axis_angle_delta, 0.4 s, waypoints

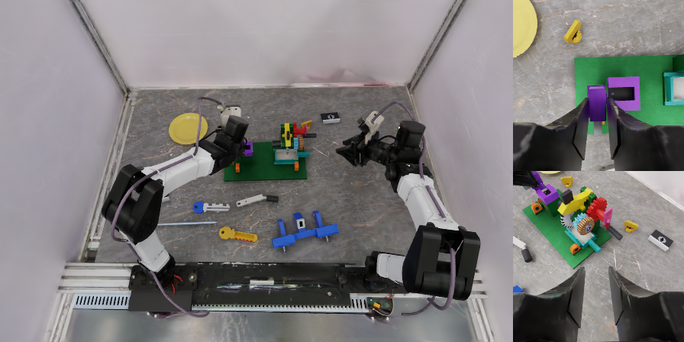R 346 -222 188, 62 73 -30, 76 -65 0, 32. L 400 108 108, 76 -1 -64, 0 -100 2, 21. Camera -160 0 962, 48 4 -88, 2 -100 -3

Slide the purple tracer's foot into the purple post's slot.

right rotation: -0.90 0.20 -0.40 0.6; gripper: 3.1
left position: 0.2 -0.8 -0.2; rotation: -0.89 0.42 -0.17 0.9; gripper: 0.0
